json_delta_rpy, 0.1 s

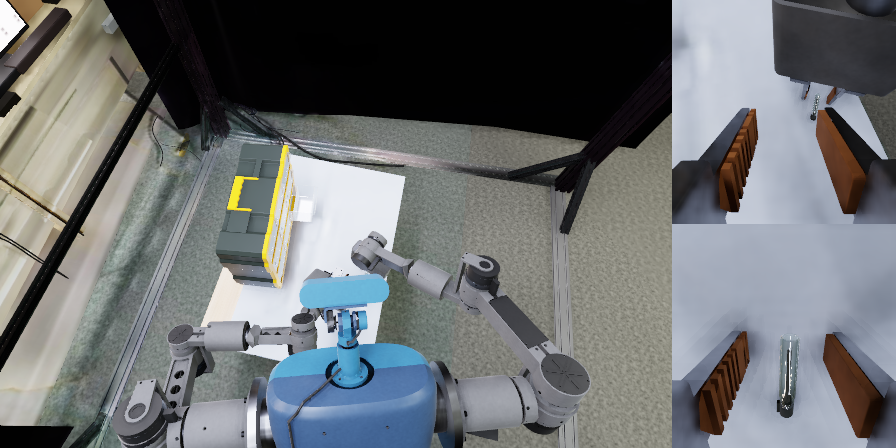R 447 -110 13, 4 3 -100, -70 -71 -5, 36. L 387 -11 172, 62 -37 -69, -52 -85 -1, 28. Camera 5 23 1284, 45 -3 -89, -8 -100 -1

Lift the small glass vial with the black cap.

{"right": {"position": {"x": -0.2, "y": 0.5, "z": -0.7}, "rotation": {"roll": 0.0, "pitch": -0.2, "yaw": 0.4}, "grip": 0.51}, "left": {"grip": 0.41}}
